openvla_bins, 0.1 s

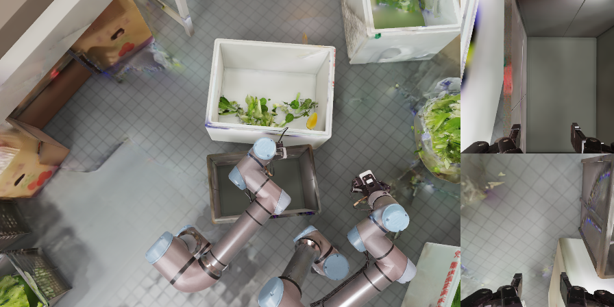R 531 105 1262, 7 -33 94, -100 -2 7, 48. L 133 36 1364, 5 18 98, 10 98 -18, 62. Camera 1722, -6 -17 -98

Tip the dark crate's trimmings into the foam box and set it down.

128 128 128 128 128 128 139 128 128 128 128 128 128 179
